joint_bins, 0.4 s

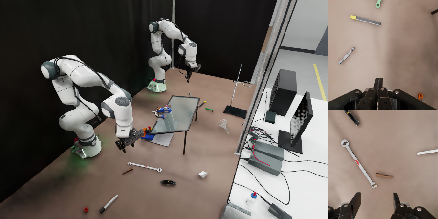R joints -13 -25 12 -147 6 120 11, 391 -534 262, -5 1 -100, -31 -95 1, 57. L joints -35 -23 14 -143 7 117 -28, 381 401 281, -5 2 -100, 4 -100 -2, 1. Camera 954 -1103 1122, -39 70 -60, 88 48 0

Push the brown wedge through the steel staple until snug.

148 139 115 124 114 139 199 165 128 128 128 128 128 128 128 1
